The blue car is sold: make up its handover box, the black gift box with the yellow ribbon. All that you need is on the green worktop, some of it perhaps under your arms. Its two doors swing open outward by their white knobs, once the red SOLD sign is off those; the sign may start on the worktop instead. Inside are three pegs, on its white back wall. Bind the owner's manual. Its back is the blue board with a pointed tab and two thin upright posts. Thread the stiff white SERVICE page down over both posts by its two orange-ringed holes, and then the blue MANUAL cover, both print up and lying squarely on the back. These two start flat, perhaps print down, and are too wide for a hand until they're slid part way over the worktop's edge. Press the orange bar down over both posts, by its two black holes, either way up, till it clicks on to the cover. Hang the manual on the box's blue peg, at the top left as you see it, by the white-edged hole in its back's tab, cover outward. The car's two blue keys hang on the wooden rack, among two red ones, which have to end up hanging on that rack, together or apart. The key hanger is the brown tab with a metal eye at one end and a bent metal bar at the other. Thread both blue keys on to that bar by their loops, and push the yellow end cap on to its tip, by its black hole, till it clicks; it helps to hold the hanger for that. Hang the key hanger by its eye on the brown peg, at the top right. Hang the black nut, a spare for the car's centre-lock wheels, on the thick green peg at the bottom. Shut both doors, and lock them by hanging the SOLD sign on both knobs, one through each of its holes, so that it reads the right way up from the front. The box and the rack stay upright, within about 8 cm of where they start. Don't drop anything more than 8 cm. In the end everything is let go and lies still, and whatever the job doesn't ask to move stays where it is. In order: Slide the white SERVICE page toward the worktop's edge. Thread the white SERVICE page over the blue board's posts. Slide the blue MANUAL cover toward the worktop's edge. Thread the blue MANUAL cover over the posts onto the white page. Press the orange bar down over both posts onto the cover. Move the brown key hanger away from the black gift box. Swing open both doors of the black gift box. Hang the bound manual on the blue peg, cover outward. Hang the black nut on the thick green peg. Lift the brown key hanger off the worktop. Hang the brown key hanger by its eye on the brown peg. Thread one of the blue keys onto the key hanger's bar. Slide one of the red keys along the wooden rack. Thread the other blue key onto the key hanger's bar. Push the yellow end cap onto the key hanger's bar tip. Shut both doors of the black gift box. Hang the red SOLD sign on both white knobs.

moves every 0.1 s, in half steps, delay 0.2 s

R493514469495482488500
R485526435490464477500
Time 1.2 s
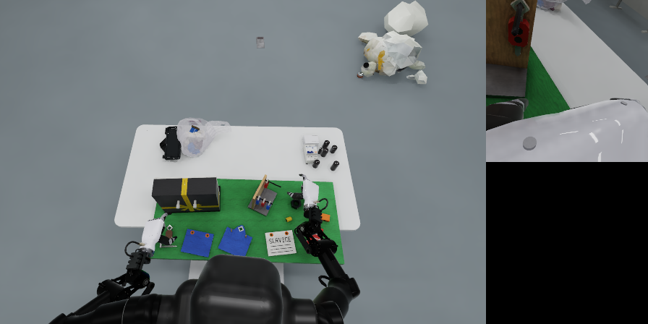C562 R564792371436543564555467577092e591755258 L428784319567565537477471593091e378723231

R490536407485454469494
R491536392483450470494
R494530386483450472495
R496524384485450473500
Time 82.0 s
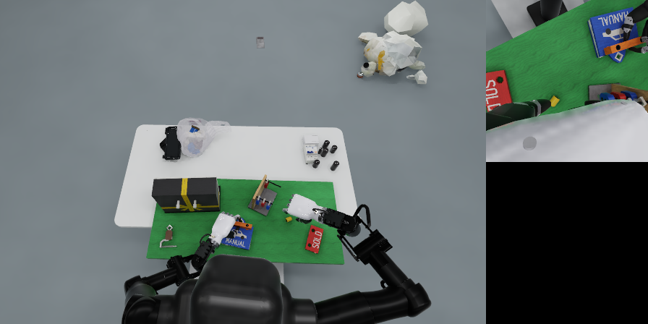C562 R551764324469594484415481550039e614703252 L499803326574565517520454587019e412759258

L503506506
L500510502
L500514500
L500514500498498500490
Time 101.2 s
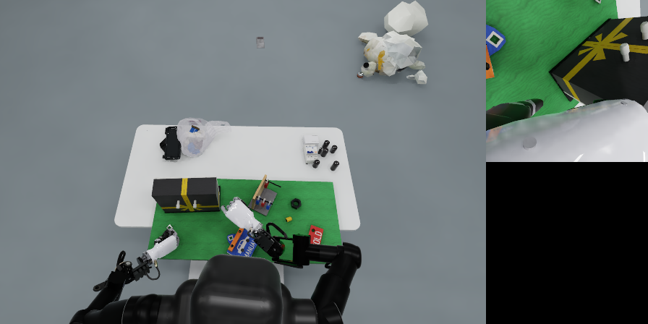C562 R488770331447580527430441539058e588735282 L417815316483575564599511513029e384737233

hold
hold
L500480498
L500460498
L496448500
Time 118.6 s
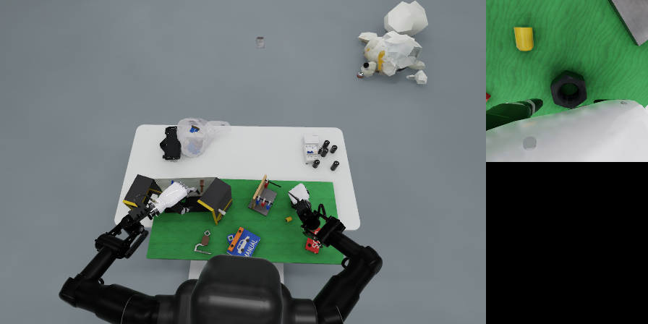C562 R567804354500600499461500592059e599724277 L453764339576564492545457578059e379724257

L536506476500490500500
L547504471498488498500
L557502470498488498500
L556500476500488498500
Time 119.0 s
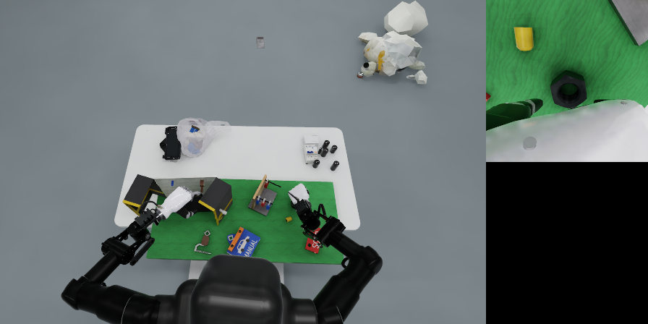C562 R567804354500600499461500592059e599724277 L459766336577564498539456581059e380728255

L542498483500492498500
L535498490498494498500
L532500495500494498500
L532498495500496498500
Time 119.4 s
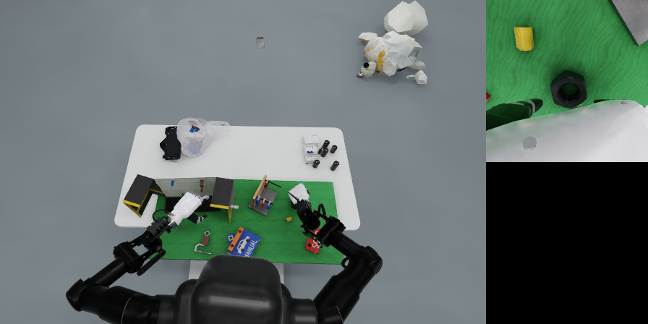C562 R567804354500600499461500592059e599724277 L467766333576565503533457584059e382731255

L526496497500496498500
L518496498
L516498498500498500500
L514500499
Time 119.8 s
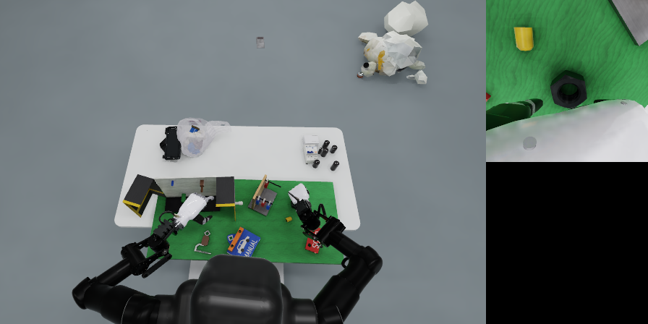C562 R567804354500600499461500592059e599724277 L472766332577564506530457585059e384735256

L514498499500498498500
L512498501
L512498501500498500500
L512500499
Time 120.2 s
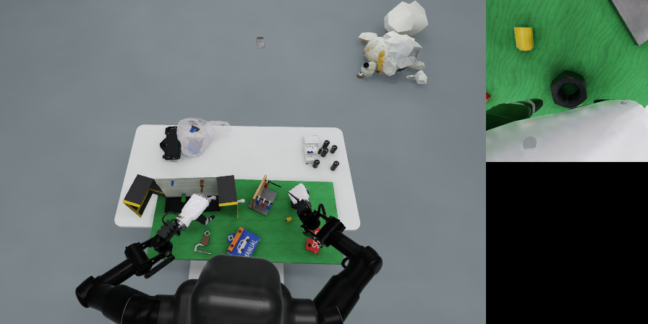C562 R567804354500600499461500592059e599724277 L474766332577564507528457586059e386736257

L508498499
L504498500
hold
hold
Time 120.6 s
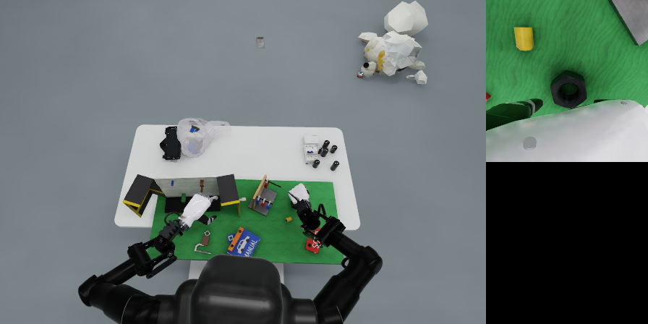C562 R567804354500600499461500592059e599724277 L475766332576564508528457586059e386737257

hold
L496490498
L490478499
L486474499
L484474500
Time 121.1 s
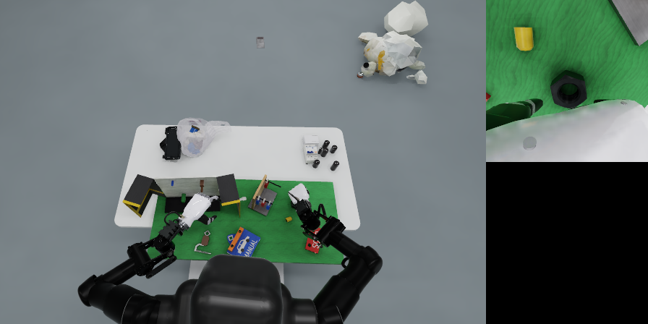C562 R567804354500600499461500592059e599724277 L475764332577563507528457586059e386736257

L488486501
L494496501
L487508493483492492496
L479512488468484481500
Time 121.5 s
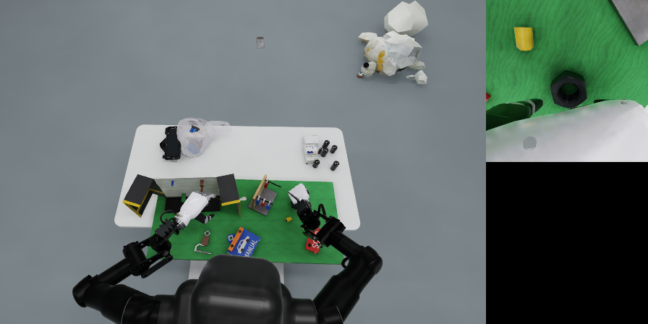C562 R567804354500600499461500592059e599724277 L473760332577564508528456586059e384734256

L472522479455478475494
L471526473447476471500
L473528469443476470494
L475526468445474470500
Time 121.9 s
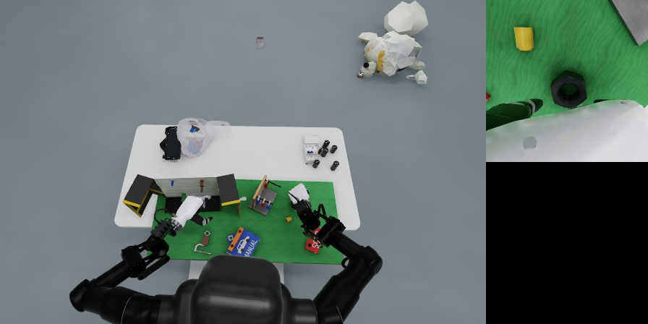C562 R567804354500600499461500592059e599724277 L469763329587549502508482598057e383733253

L480526466445472470495
L484526463445472470500
L490522463445472470495
L494520462445472470500e491484489
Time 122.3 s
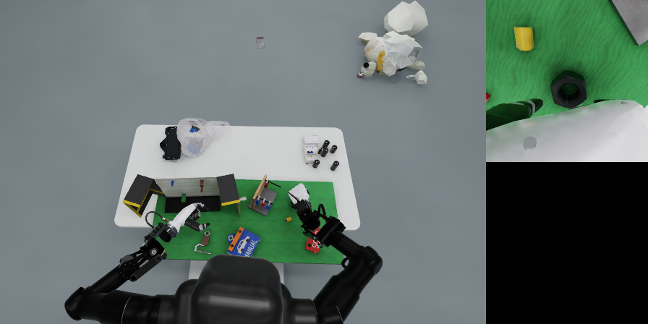C562 R567804354500600499461500592059e599724277 L466767322596527504490523597049e381733248

L500518462446472469495e489480495
L496516466449472471500
L502514466446472469500
L506512465446470469500
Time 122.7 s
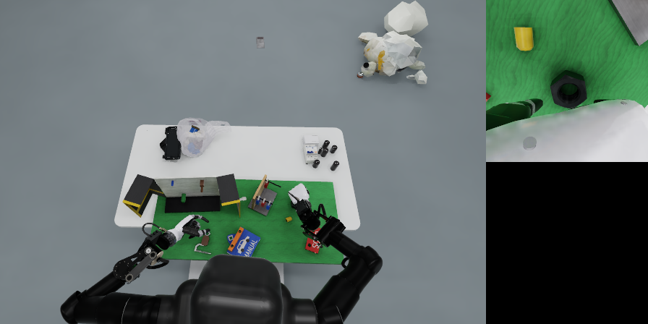C562 R567804354500600499461500592059e599724277 L466770314598508517482562576041e381732245

L515508466446470467500e498496496
L517508468446470467500e498494500
L510504481451470471500
L516504478448470469500
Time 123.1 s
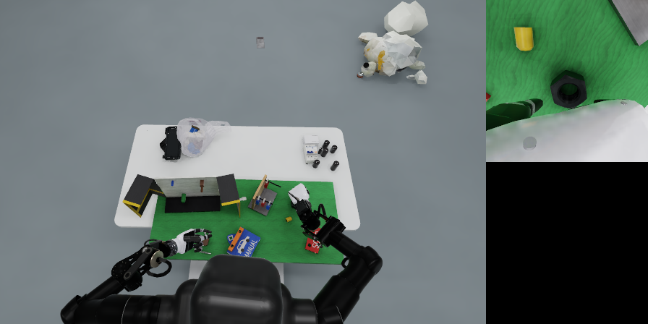C562 R567804354500600499461500592059e599724277 L469772307593495538488590541041e381733242

L524506477446468467500
L526504481446468467500e513522491
L527502485446468465500e514520495
L520504498451466471500
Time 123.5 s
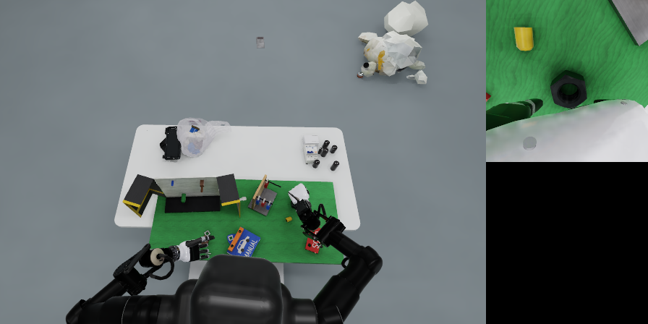C562 R567804354500600499461500592059e599724277 L474772302580494560507600502041e383737241

L522508500448464469500
L515510508451464475500
L515514512451466475500
L520514516451466473500
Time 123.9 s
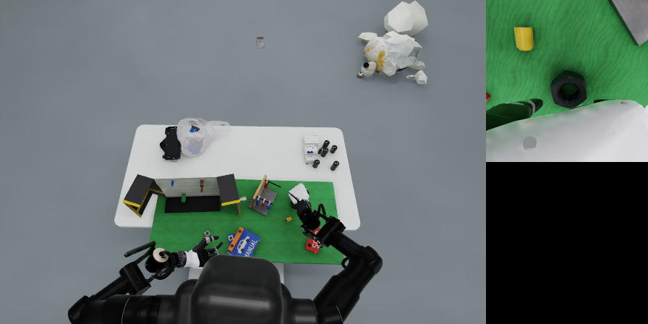C562 R567804354500600499461500592059e599724277 L479773301561504579533589469041e384738243

L524522518449464475500e525532509
L524526520449464475500e531538507
L525530524449462477500
L525538524448462479500
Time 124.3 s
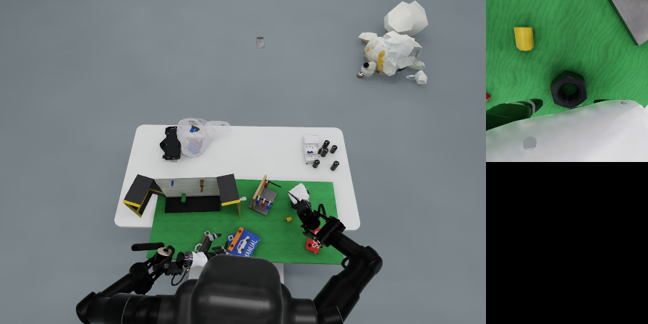C562 R567804354500600499461500592059e599724277 L483777305543526587559565451041e388743245

L528548517444462480500e538534518
L528554515444464482500e531524529
L524554516449468489500
L527554507449472491500
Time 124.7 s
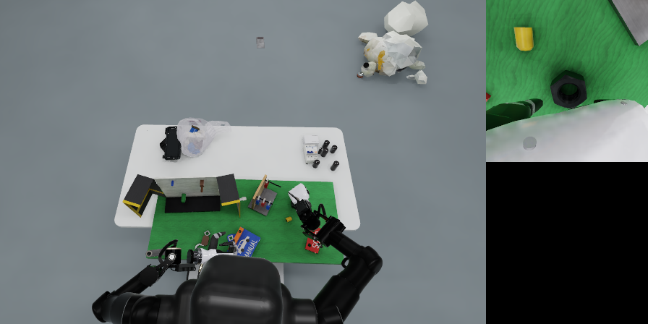C562 R567804354500600499461500592059e599724277 L488786308525556579580534450041e396751247

L530552497453476493500e533518527
L529550493457480494500e527514529
L512528501478490498500
L504508502494498501500
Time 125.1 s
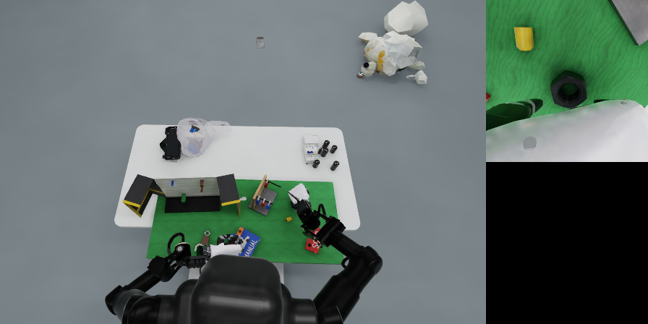C562 R567804354500600499461500592059e599724277 L494797308516580558590512458041e402755251

hold
hold
hold
hold
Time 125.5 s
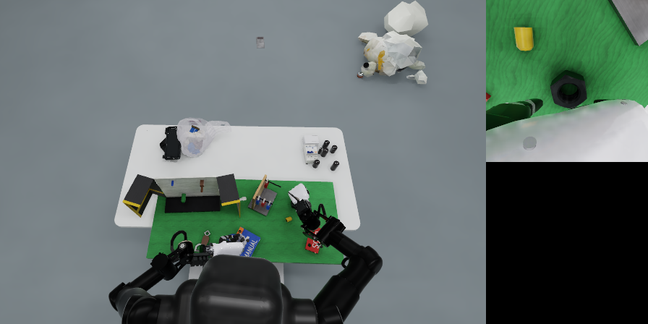C562 R567804354500600499461500592059e599724277 L494797308516581557590511459041e404755253

L500516502
L501526506
L500522504
L502516504
L502516504
L500516504
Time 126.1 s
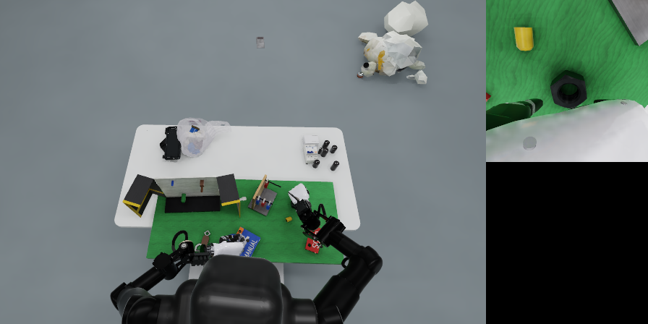C562 R567804354500600499461500592059e599724277 L495802309515581556590512459041e405756253

L500512502
L500510502
L502508502
L502508502
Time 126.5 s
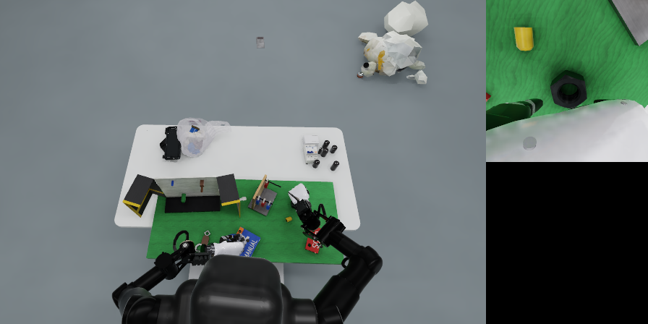C562 R567804354500600499461500592059e599724277 L495804310515581556590512459041e405756253

L502508502
L500508500
L500506500500500500462
L500502500500500500462
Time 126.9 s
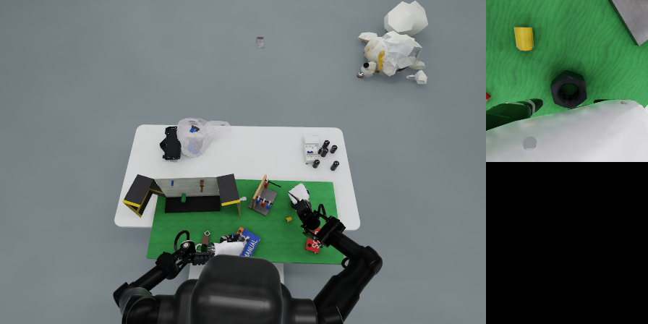C562 R567804354500600499461500592059e599724277 L495806310515581556590512459041e406757253

L500500500500500500489
L500500500500500500488
L500500500500500500488
hold
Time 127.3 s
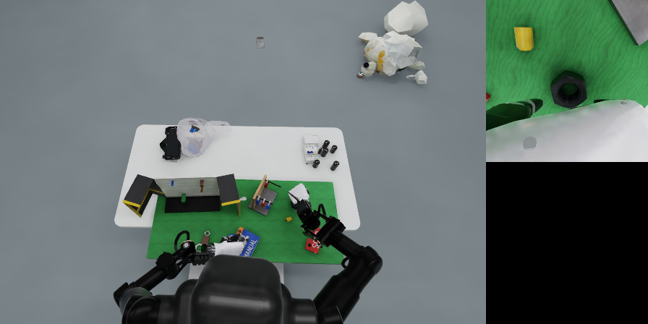C562 R567804354500600499461500592059e599724277 L495806310515581556590512459016e406757253

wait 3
L500480500
L500460500
L500448502
L498448502
L492452515521506504490
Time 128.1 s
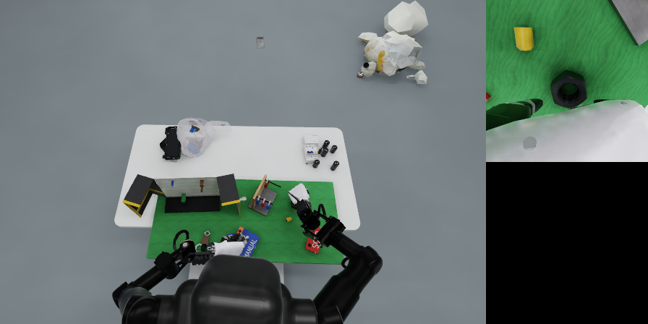C562 R567804354500600499461500592059e599724277 L495800309515582556590512459016e405756254

L485458528539512508490
L478454524551520511490
L474446517558528512490e449456513
L462448506558532514490e437442513
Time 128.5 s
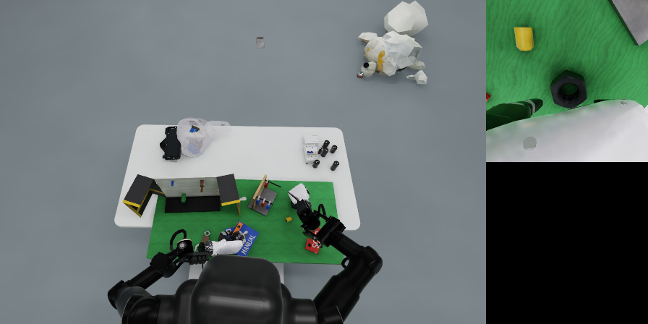C562 R567804354500600499461500592059e599724277 L493791314516567573586527456016e400752255

L452450503558532518490
L440462486553534523490
L431468475549536527490
L407484476546534533490e430392489
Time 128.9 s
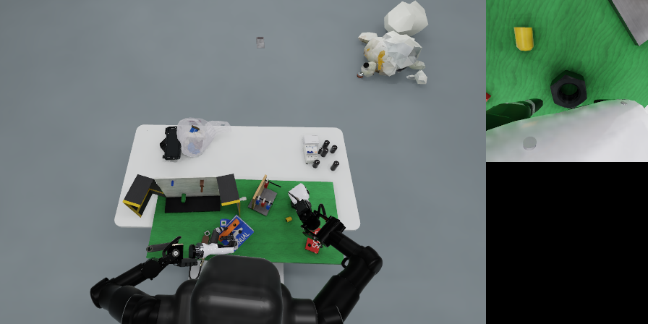C562 R567804354500600499461500592059e599724277 L485781313531535589570555454016e389741255

L391492477542532540490e436378485
L372496503543524544490
L369500518539518542490
L371504536534510541490
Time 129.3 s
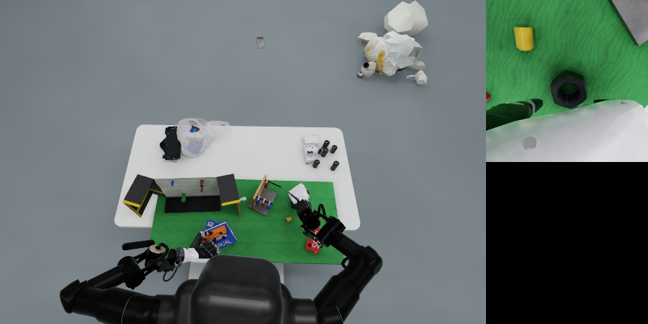C562 R567804354500600499461500592059e599724277 L466778309546515588542583464016e378722252

L377502551534506537490
L391494570535504528490
L400488585535502524490
L420480597534504517490
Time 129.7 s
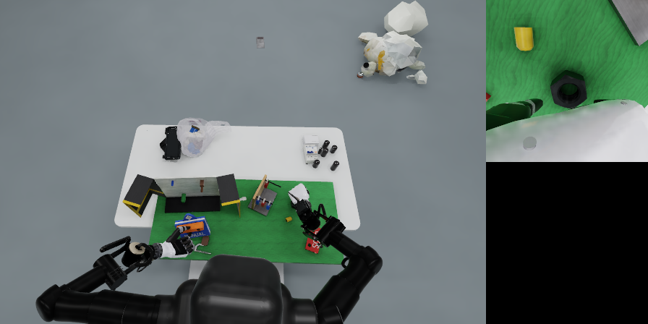C562 R567804354500600499461500592059e599724277 L442779318549506587517597484016e374710249

L434474601534506513490
L460470593529506507490
L477472583524506501490
L493480549514504499490
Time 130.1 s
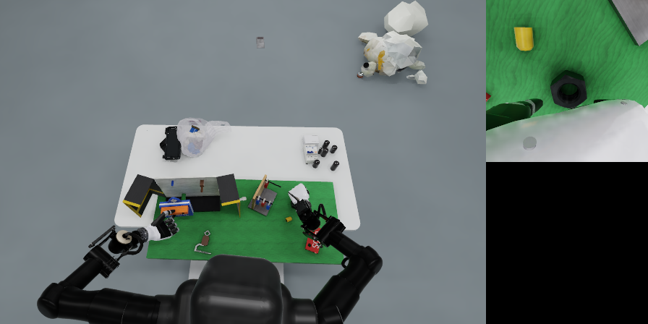C562 R567804354500600499461500592059e599724277 L428776337552492585506600506016e375711252

L500488520506502499490
L504494502
L500496502
L500496502
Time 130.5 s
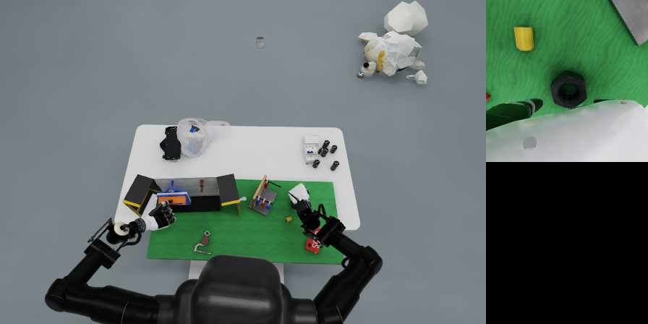C562 R567804354500600499461500592059e599724277 L427774343554487583506599511016e376714254

L500496502
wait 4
L501498506502500500490
L501498512506500501490
L503500514506500501490
L503500514506500499490
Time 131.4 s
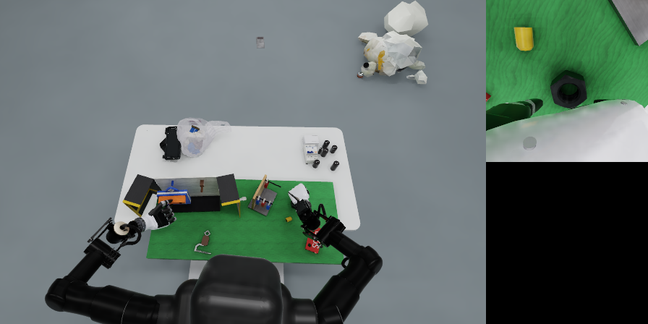C562 R567804354500600499461500592059e599724277 L427773344554486583506599513016e376714255

L503500514
L501500514
L501500512
L501502512
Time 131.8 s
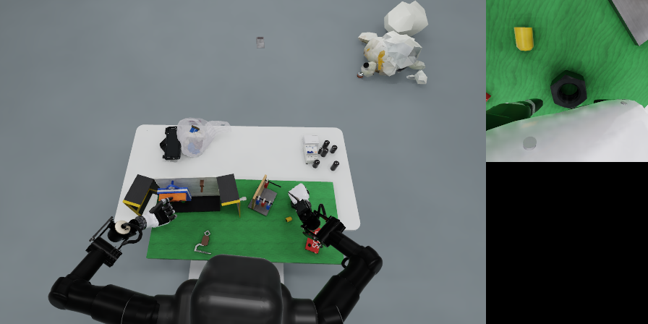C562 R567804354500600499461500592059e599724277 L427773347554483582506598516016e377716256

L501502514
L501502514
L501502512e504494516
L503502510e504492516
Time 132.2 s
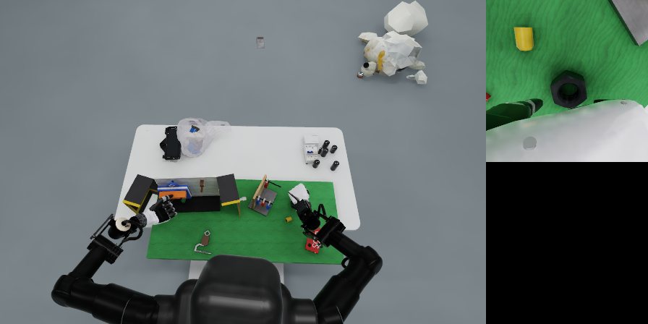C562 R567804354500600499461500592059e599724277 L427773349554483582506598516016e377716258

L500494516
L499496512
L500504504
L502508500
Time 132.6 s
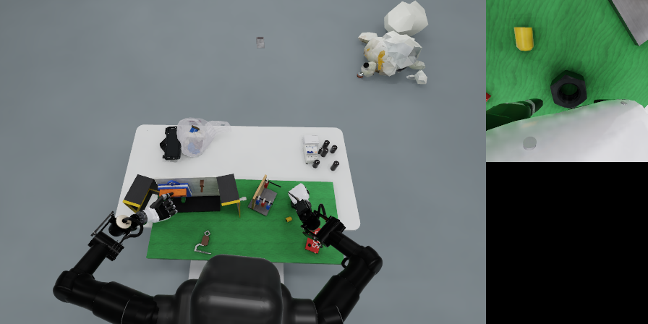C562 R567804354500600499461500592059e599724277 L427773352554483582506598516016e378716260

L502506500
L502504498
hold
hold
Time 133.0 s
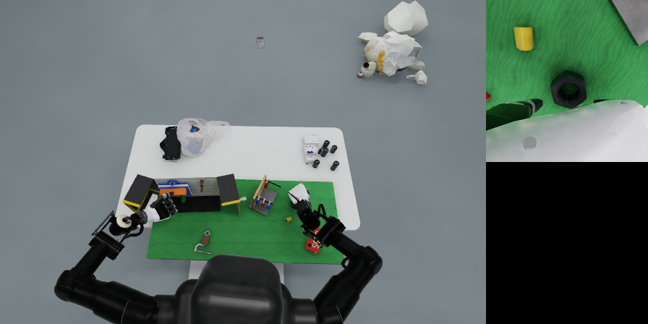C562 R567804354500600499461500592059e599724277 L427774351554483582506599516016e378717260

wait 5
L500500500500500500522
L500500500500500500522
L500500502500500500515
hold
hold
hold
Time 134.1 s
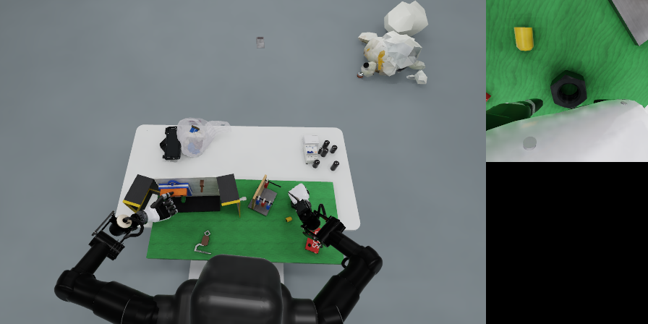C562 R567804354500600499461500592059e599724277 L427774352554483582506598516028e378716260

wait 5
R502502500497512514500 L501500476
R502502500497524526500 L501500454
R508502503496534535500 L498502442
R508502503494538541500 L496502442
R512502503494540539500 L496502464
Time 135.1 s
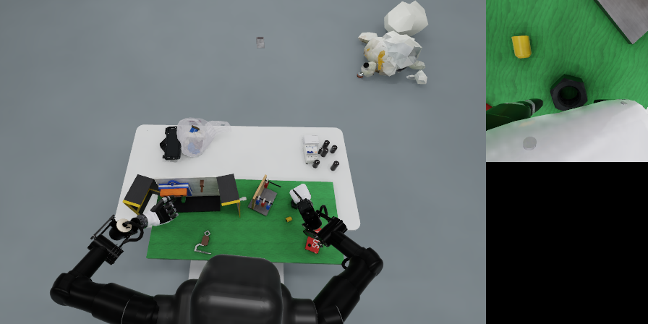C562 R567805354483598498475498597059e600726276 L428774345554483582507598516028e377714257

R510502501494538539500 L494502485
R508502501496534535500 L496500498
R510504501497530528500
R508502501498516516500
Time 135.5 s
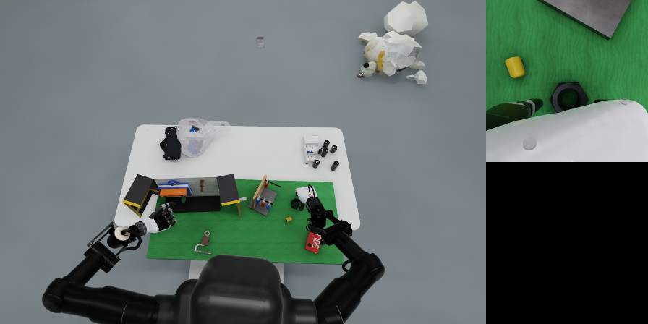C562 R568805354455590502503499600059e601728273 L428774340554483582506599516028e375712254

R506500501498504504500
hold
hold
hold
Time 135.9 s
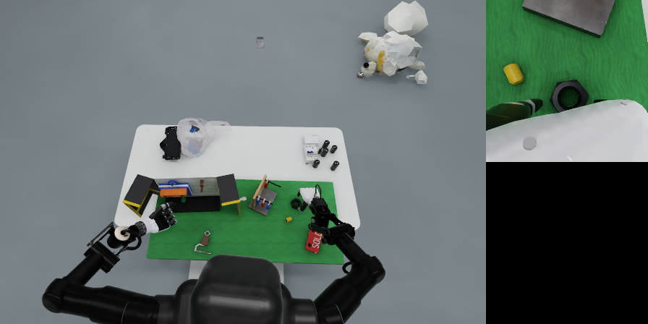C562 R569805354450586504509501600059e602730271 L428774340554483582506599516028e375712254

R498508504502514500500
R496520502502524500500
R486528497500526502500
R486526497498524502500
R488516499498516502500
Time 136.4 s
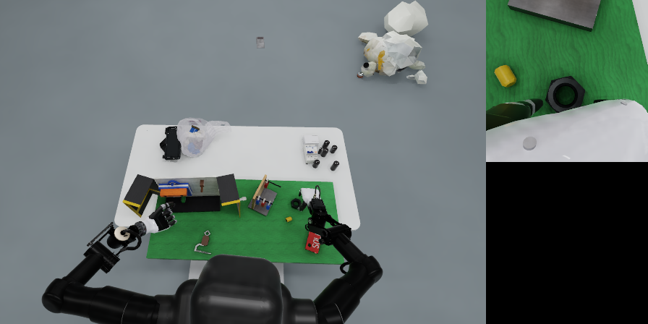C562 R570808355451587512524500597059e600732272 L427774340554483582506599516028e375711254

R494514501500514500500
R496514500500516500500
R492518499500516500500
R494514501500512500500
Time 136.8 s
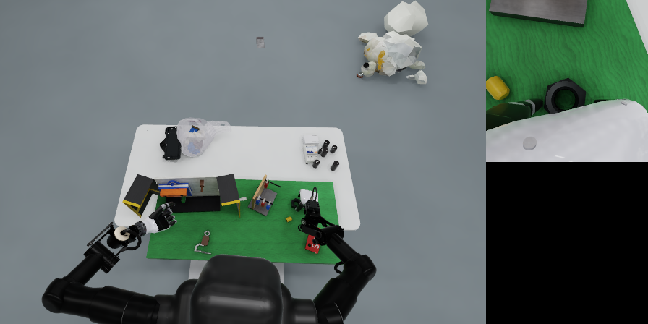C562 R568811355453587517535500594059e597734274 L427774340554483582506599516028e375711254

R494512501500510500500
R498508504502512498500
R500502504502508496460e482462536
R500498504502500496460
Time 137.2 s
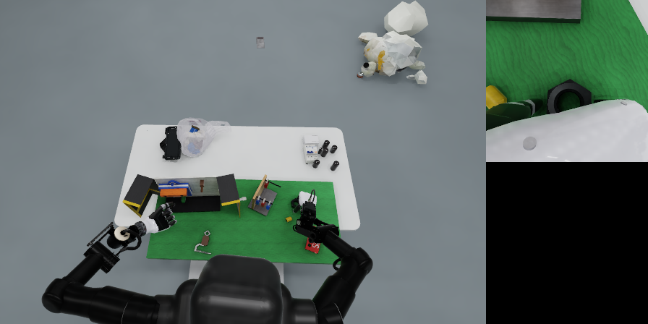C562 R568814355454586522545501589059e594731279 L427774340554483582506599516028e375711254

R498498504500498500461
R498498504500500500460
R498498502502500500460
hold
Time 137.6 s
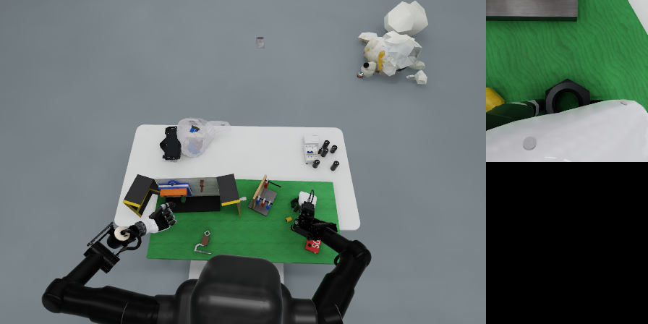C562 R568814355455587522545501589045e593727282 L427774340554483582506599516028e375711254

hold
hold
hold
R500480500 L538504482495512492509
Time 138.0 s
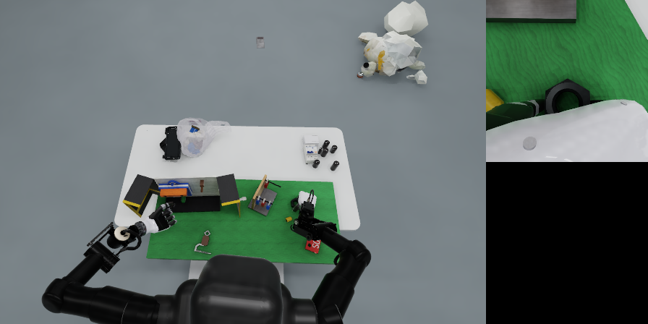C562 R567814355455586523545500589045e593726283 L427774340554483582506599516028e376712254

R500460500 L575508466492524485509
R503444506 L605508451490532479513
R505444506 L613506446488532477510
R484456480498500522490 L616504439487534475513
R465468451493498545490 L614500436487534473510
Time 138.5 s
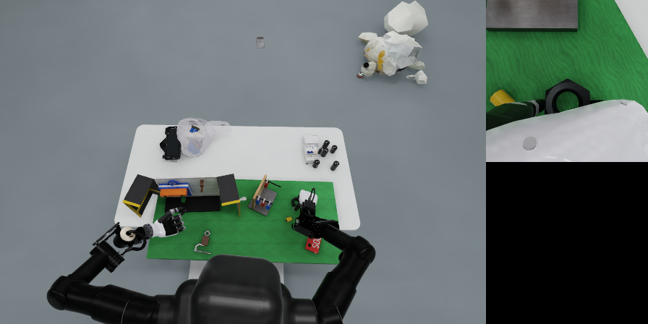C562 R567806354455586522545501589045e595718282 L444776331567482572520598506040e377716256

R449460435496494559490e560468439 L612500434485532473508
R441444432501494564490e559470429 L610500434485530473505
R435428436509492563490 L610504434483526474500
R431424439513492563490 L610510434481524476500e536544538
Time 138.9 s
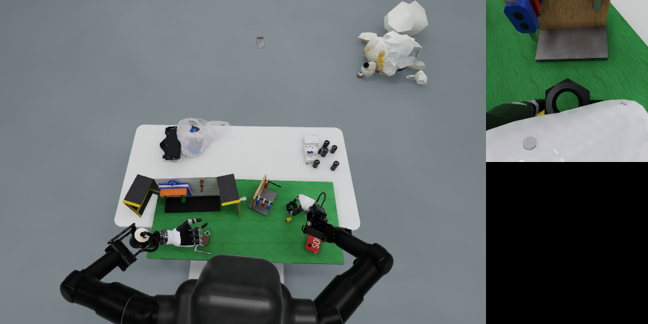C562 R556797343424562517537519591045e604712274 L466777318577476558537592489049e381724261

R421434438516488561490 L597514431484520486500e532532537
R415444439520488558490 L586510441493518493500
R403468440521484550490 L550504463496510496500
R393486441523480544490 L521498486
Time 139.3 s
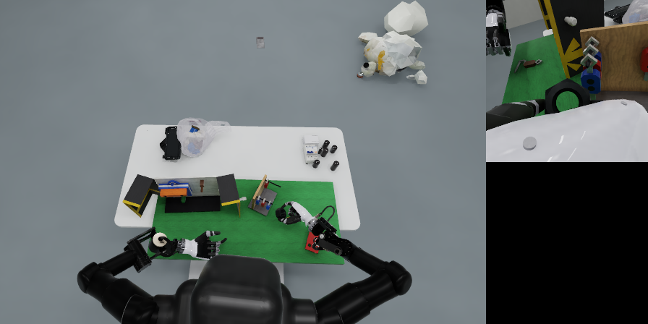C562 R539783331403520515519520596045e610714264 L484781304583474550543586474049e386731266

R383496442524474534490 L504498500e502488518
R385498444525470526490 L504498500e502484522
R388492445524468520490 L503492508
R394488447524468516490e464562518 L500494504
